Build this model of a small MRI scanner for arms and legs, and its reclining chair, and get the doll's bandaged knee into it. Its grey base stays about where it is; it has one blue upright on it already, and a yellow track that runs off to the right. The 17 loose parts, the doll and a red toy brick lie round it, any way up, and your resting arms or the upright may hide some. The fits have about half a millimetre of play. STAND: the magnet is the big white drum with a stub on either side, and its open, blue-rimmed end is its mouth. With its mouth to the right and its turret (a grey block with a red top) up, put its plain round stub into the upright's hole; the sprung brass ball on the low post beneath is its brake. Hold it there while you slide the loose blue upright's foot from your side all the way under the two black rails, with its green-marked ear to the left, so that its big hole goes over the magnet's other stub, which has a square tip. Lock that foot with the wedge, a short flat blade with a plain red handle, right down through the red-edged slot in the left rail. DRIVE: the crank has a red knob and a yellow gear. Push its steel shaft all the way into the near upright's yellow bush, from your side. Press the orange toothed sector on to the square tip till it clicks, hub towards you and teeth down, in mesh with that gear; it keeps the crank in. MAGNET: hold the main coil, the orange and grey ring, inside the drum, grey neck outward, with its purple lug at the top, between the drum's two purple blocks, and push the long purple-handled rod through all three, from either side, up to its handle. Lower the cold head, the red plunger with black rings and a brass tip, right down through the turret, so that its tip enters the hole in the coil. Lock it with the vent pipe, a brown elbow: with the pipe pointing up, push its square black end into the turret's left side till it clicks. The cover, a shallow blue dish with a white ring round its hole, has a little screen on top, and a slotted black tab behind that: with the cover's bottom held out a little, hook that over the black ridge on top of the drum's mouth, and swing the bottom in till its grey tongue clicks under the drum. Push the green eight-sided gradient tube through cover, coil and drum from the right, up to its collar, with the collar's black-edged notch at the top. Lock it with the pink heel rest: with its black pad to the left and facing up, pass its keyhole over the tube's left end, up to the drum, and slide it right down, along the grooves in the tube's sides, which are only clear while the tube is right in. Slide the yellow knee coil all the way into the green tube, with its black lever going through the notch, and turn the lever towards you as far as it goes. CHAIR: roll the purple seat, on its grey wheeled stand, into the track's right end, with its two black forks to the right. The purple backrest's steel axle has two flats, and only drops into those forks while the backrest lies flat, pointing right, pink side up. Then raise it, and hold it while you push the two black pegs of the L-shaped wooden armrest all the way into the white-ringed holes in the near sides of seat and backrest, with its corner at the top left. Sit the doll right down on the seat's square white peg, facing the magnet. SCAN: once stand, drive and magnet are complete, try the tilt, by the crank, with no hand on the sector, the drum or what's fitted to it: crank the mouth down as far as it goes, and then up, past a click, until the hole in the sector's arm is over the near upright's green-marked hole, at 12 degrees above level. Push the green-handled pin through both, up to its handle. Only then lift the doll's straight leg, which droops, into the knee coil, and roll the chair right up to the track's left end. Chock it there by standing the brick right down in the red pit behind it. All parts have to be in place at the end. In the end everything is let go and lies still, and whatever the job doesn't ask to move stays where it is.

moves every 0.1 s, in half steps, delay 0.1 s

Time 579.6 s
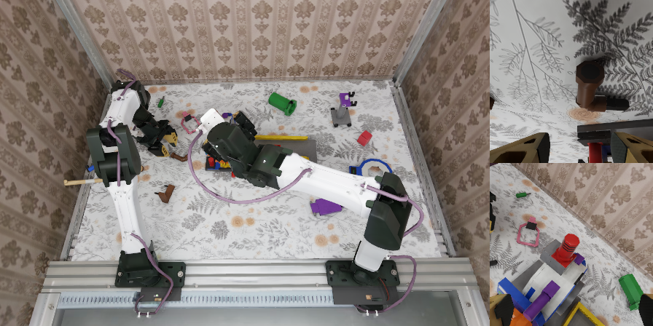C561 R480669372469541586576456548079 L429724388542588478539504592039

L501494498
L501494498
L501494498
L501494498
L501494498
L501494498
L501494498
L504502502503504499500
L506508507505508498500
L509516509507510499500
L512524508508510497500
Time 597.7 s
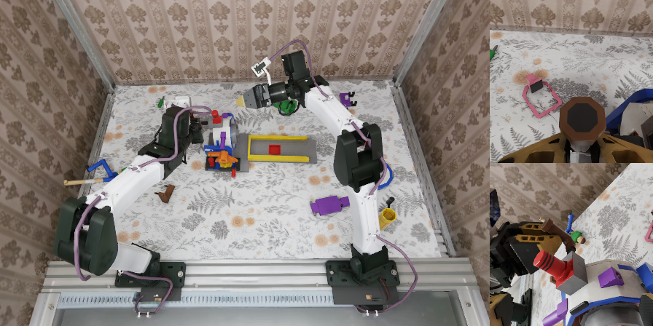C561 R490682403404526495516572567079 L453690394509551585599488497014

L504496502
hold
hold
hold
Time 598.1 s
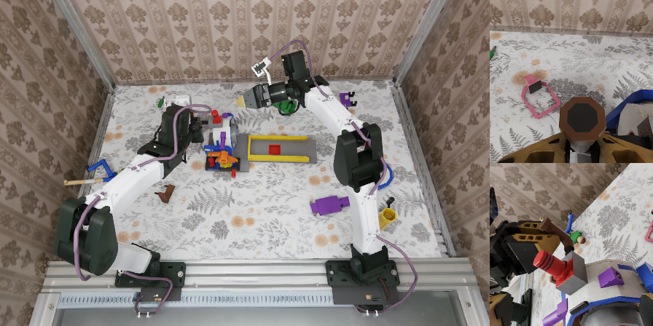C561 R490682403404526495516572567079 L454689394510551585599488496014

hold
L504500502
L505500503
L506502501
L506504501
L506506501500498500490
L508506502
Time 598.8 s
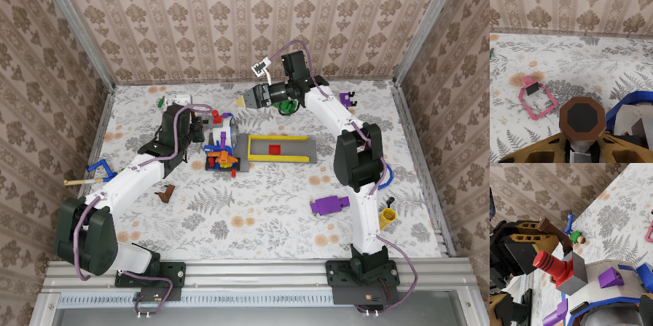C561 R490682403404526495516572567079 L455688394511551585599487495014

L510506502
L510506502
L510506502
L508508502
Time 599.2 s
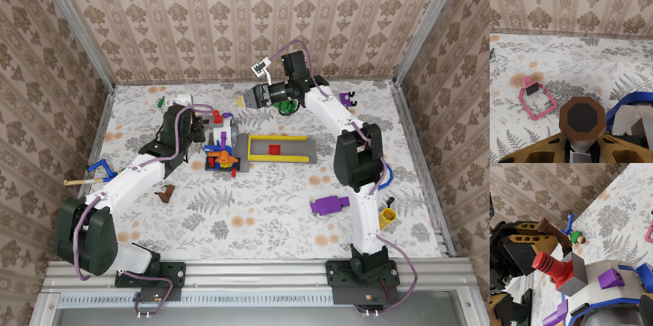C561 R490682403404526495516572567079 L455688394510551586599487496014

L507508503
L507508503
L507508503
L505510503
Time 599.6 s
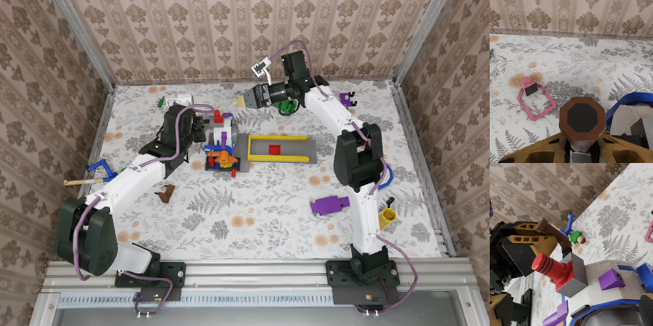C561 R490682403404526495516572567079 L456688394510550586599487496014

L503512504
L501508503
L499504502
hold
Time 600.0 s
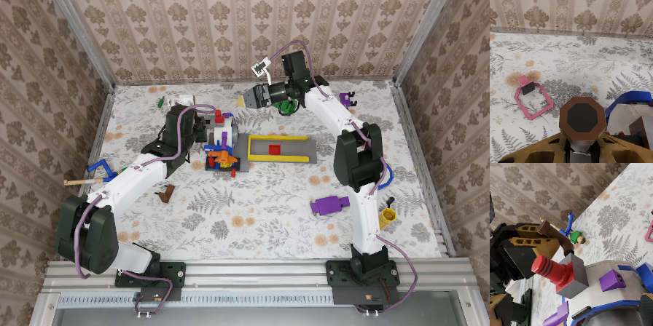C561 R490682403404526495516572567079 L457688394511551585599487495014

hold
L497504501
hold
L497504501
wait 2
L498504499
L498504499
hold
L498502499500498504490
L498500499
L498500499499498506490
L499498497500498509490
L499498497499500511490
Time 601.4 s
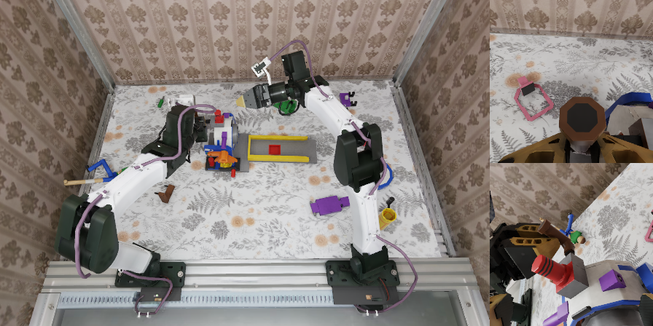C561 R490682403404526495516572567079 L457688394510550586599487496014

L498496499498500513490
L500496500498500513490
L499496497498500513490
L499496497498500513490
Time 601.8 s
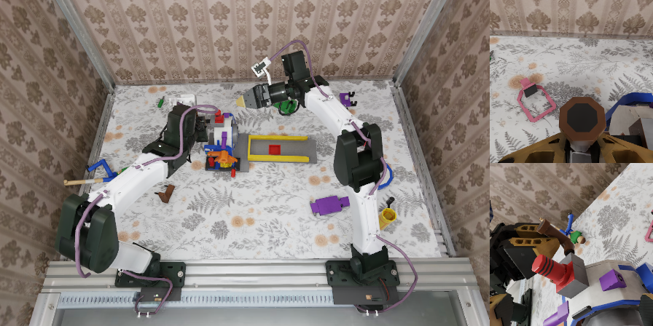C561 R490682403404526495516572567079 L457688394508550586599490496014

L499496497498500510490
L499498497498500510490
L499498497498500508490
L499498497497500505490
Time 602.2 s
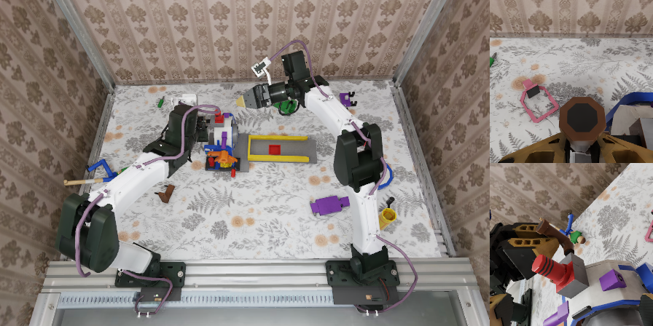C561 R490682403404526495516572567079 L457688394507551586600494496014

hold
hold
hold
hold
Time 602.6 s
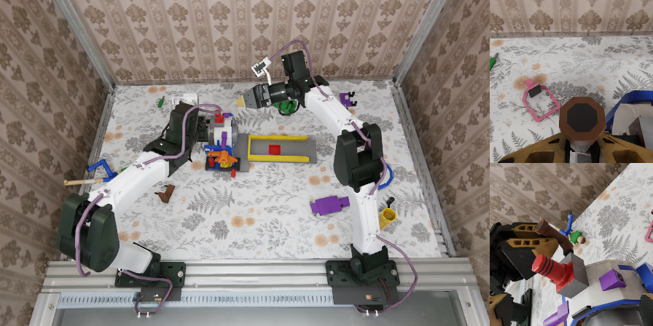C561 R490682403404526495516572567079 L457688394507551586600495495014

hold
L501500498
L503500499
L505500498
L507500499
L509500500500500500490
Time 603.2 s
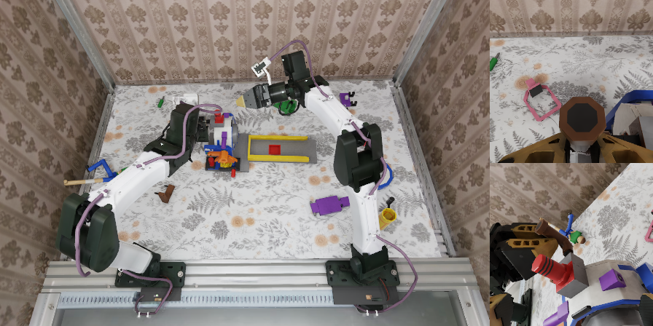C561 R490682403404526495516572567079 L457687394505551586600496496014

L512498499
L513500500
L515498501
L513500500
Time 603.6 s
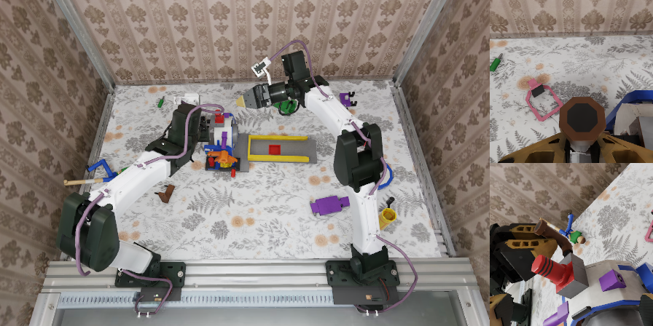C561 R490682403404526495516572567079 L458687394504551586600498497014

L513500500
L509500500
L509500500
L509500500
L509500500
L506500501
L504500500
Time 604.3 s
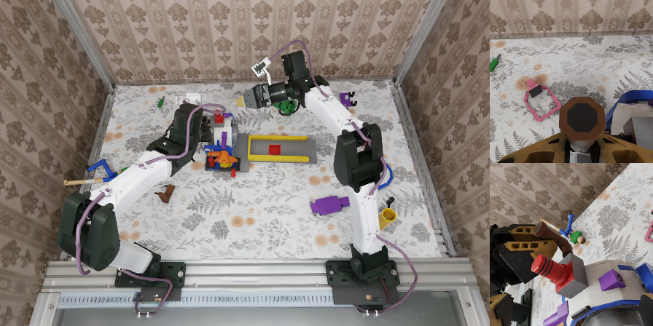C561 R490682403404526495516572567079 L458687394504552586600497497014

L504500500
hold
L506500501504500497490
L511500501
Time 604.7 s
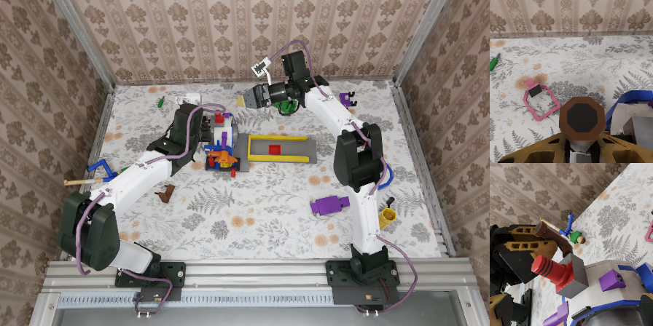C561 R490682403404526495516572567079 L459687394504552586600497497014

L513500500
L517500501
L515500501
L515498501504500497490
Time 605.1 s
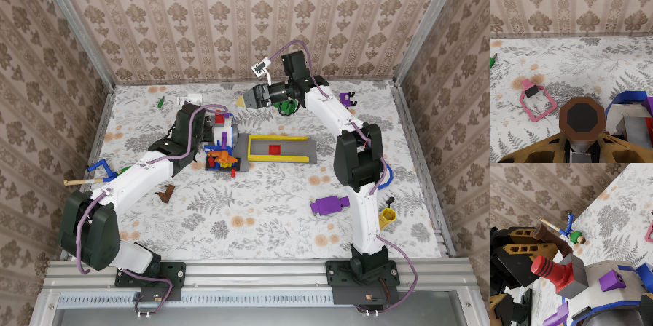C561 R490682403404526495516572567079 L460687394505551586600496497014

L513500500
L514500502
L511500501
L508500502
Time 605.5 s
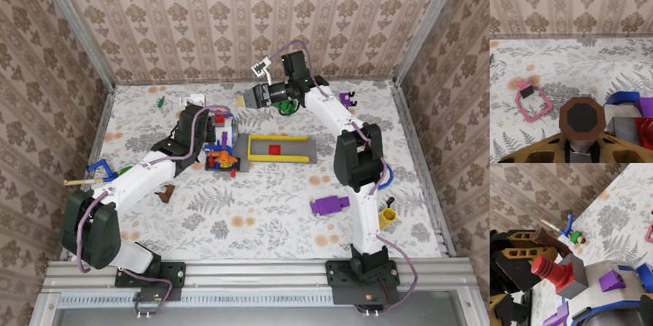C561 R490682403404526495516572567079 L462687394505550586600495497014

L504500502
L504500502
L504500502
L504500502
L504500502
L504500502
L504500502
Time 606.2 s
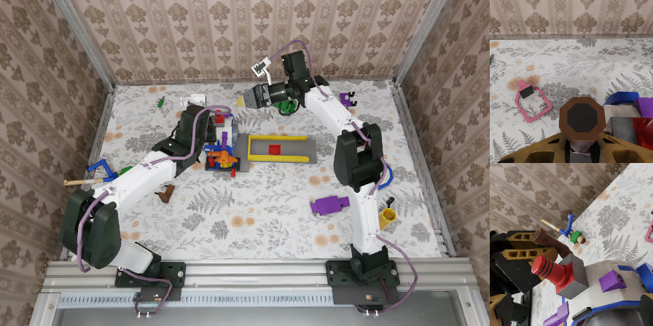C561 R490682403404526495516572567079 L462687394505550586600495497014

L504500502
hold
L504500502
hold
L504500502501502498514
L504500502501502498509
L502500501501502498507
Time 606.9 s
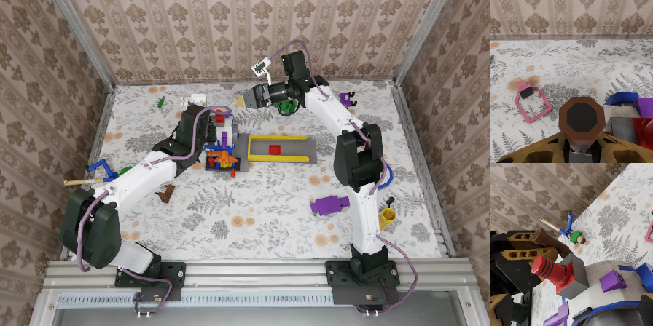C561 R490682403404526495516572567079 L463687394505550587600495496020

L494498499
L492498498
L495498497
L494496490
L492492483
L492488479
L491484472
L492482465
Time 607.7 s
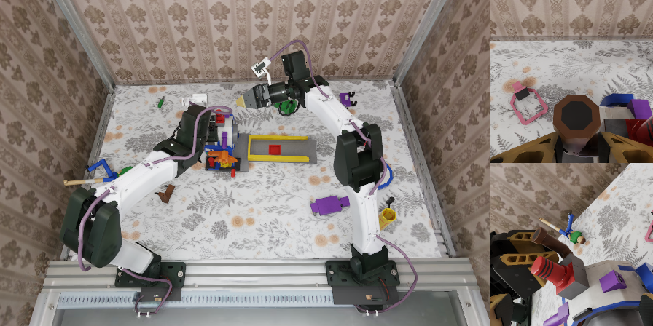C561 R490682403404526495516572567079 L464687394506549587600494496023

L489482462
L487488467
L484492468
L481496471496496505500
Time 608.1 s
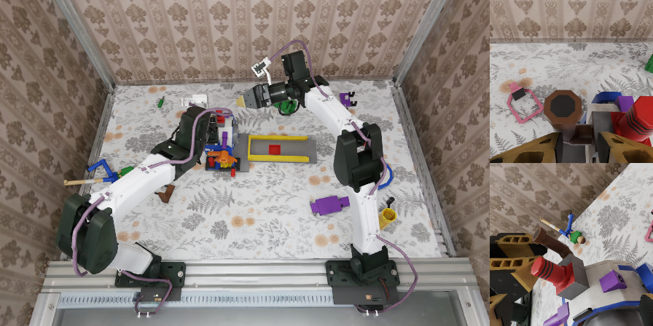C561 R490682403404526495516572567079 L465684391509548587600493494023

L480496468496496505500
L479492466496496505500
L479490466497494505500
L478494472497494505500
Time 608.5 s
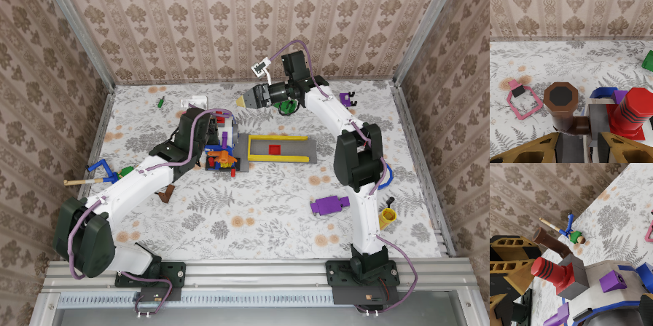C561 R490682403404526495516572567079 L465683389510549587599492493023

L477500478497494505500
L473502483497492505500
L475502484497492505500
L475500484497492505500
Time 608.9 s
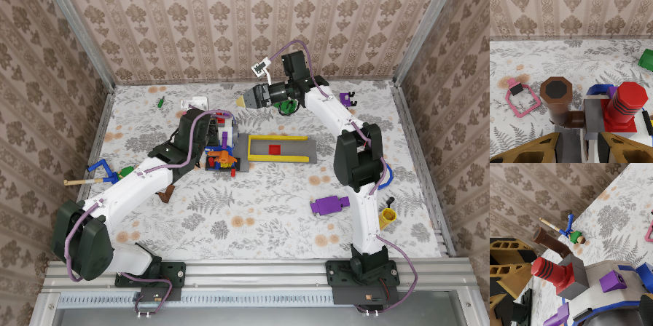C561 R490682403404526495516572567079 L466683388511549586599492492023

L475500484499492506500
L477498487499494506500
L481498493500494504500
L489500499
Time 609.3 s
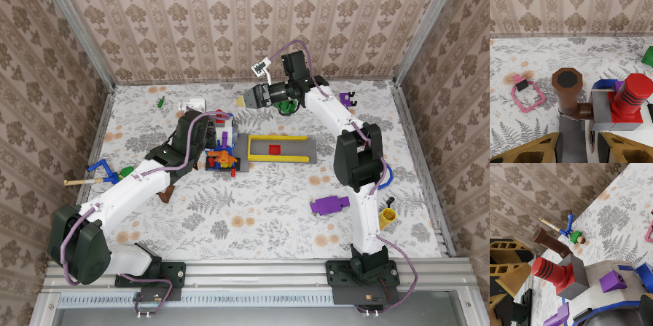C561 R490682403404526495516572567079 L464682385509550586600493494023

L493502501
L495502502
hold
hold
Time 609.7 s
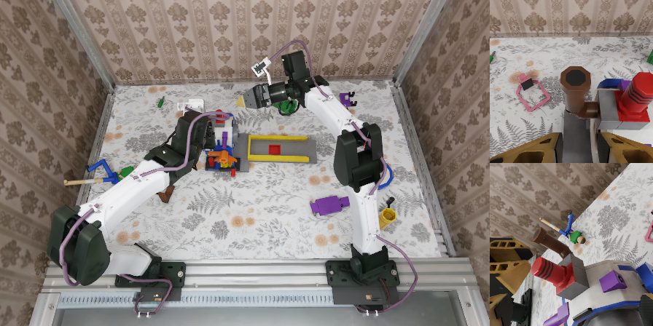C561 R490682403404526495516572567079 L463682385507550586600494495023

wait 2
R511504496502498496500 L496472498502504501500
R521508492503496493500 L493446497503510499500
R535514488504494486500 L494418490505520498505
R544514487508494484500 L494390488511530496505
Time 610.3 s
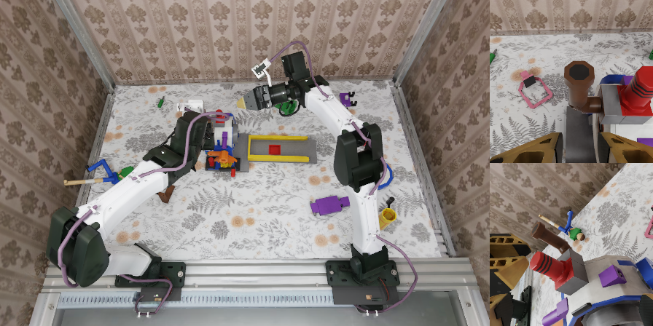C561 R491683402404528494517572568079 L462681384507551586600495494024

R545518490508494484500 L502392487511532496500
R557538483507492477500 L505426480510544498505
R567548474506490469500 L508460475509554500505
R581558470506486465500 L507500472508556502500
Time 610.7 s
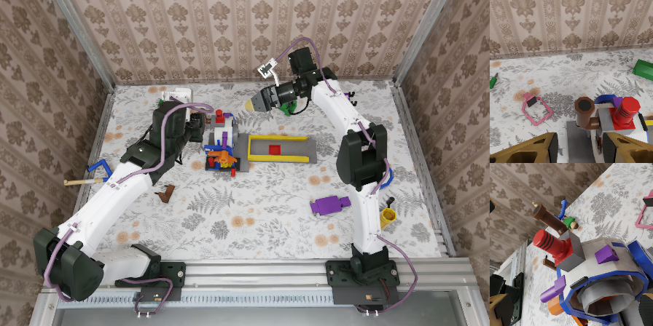C561 R498682400407536494520564574079 L457667383520545587598494481031

R587570466505484462500 L513532468510558502500
R581576465500484462500 L525538476511556501500
R583576460498484462500 L528538482514554498500
R584572458501482461500 L528530487520552494500
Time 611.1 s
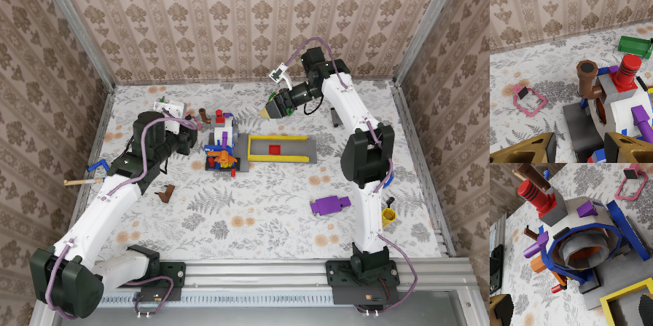C561 R509687397413550493526556579079 L454676378533548581593495465031

R583564460502482463500 L525526485523548493500
R587560457503482461500 L525524490524544491500
R590558450501482461500 L526522492526542492500
R588546449503482461500 L525518494526538492500
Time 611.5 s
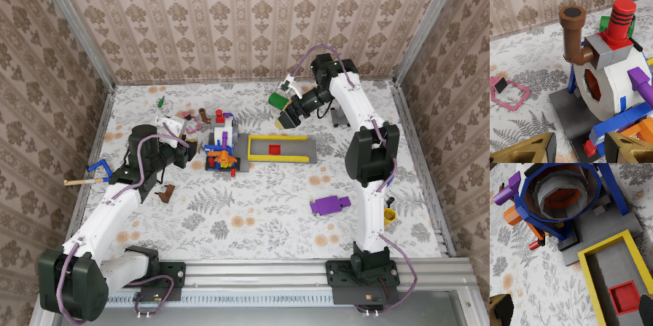C561 R522698393426566490530547583079 L454689375548546575586494449031

R589528447506480463500 L521520497523534493500
R591520448511480463500 L520522500520530494500
R589520447508480464500 L519528502518528495500
R591526448508482464500 L517532501515526496500
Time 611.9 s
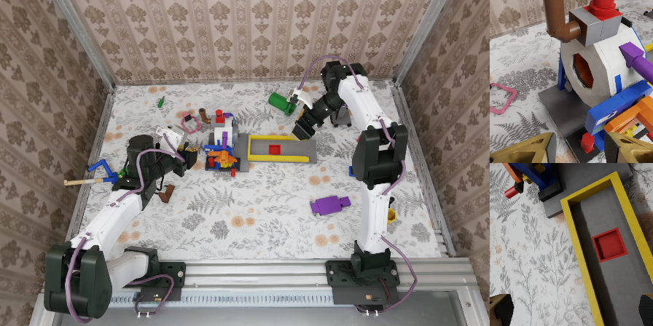C561 R535703388439579489531536588079 L454697373555542572581495441031

R592528451509482462500 L517530501515524496500
R589530456508482464500 L515524501515522496500
R590528463511480463500 L514522502515522496500
R591530466513480464500 L513520502515520496500
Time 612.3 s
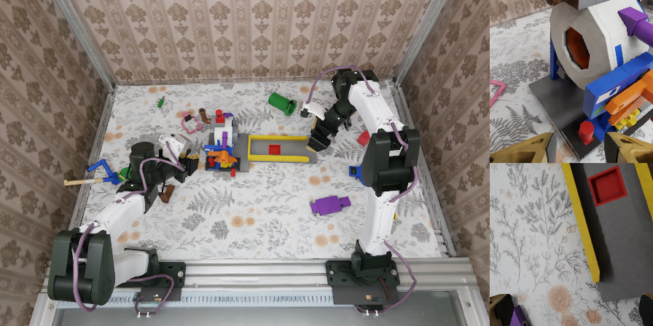C561 R546707383452587489530528591079 L454704373559542569577495437031

R590530465511480463500 L513520502515518496500
R591528466513480464500 L513518500513518495500
R592526469514480462500 L513516502513518495500
R591526468513482464500 L510512502513516495500
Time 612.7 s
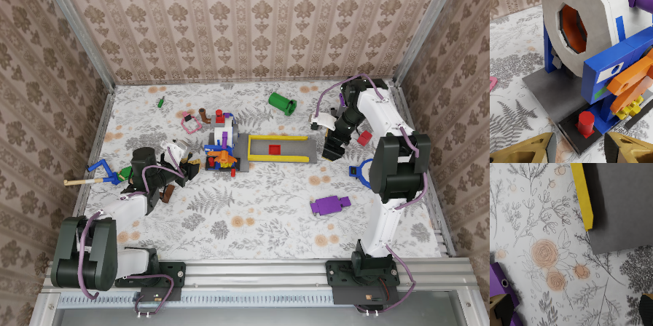C561 R560713377470595492526517595079 L454711372562540568575496434031

R592526469512482461500 L511514501512516497500
R594528469512480461500 L512514499511516496500
R586526472511482463500 L512512499511516496500
R580522476509482467500 L510512498511516496500
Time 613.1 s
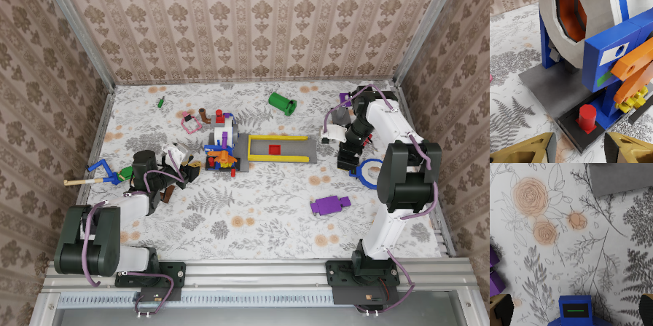C561 R571717373484599496522508597079 L454714373563539567574497432031

R569518480507484470500 L511512496511514496500
R561514483506486474500 L510510498508514497500
R547510485503490479500 L512504497508514497500
R532504489501492485500 L510506498508514497500
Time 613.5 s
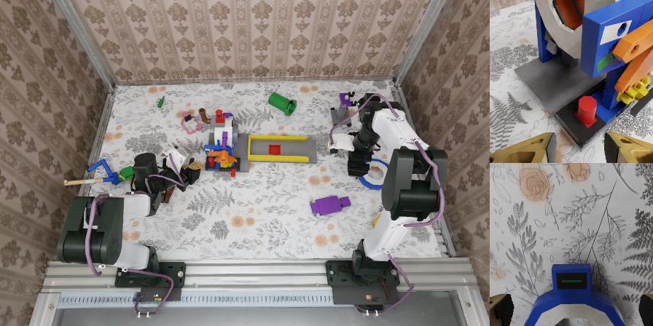C561 R579721371496600500516500599079 L454717372564538566572497431031

R520500490500496491500 L510512498508514497500
R515498487497496492500 L509514495506512496500
R512498484496498494500 L510512494506512496500
R512498484494498495500 L509508495508514497500
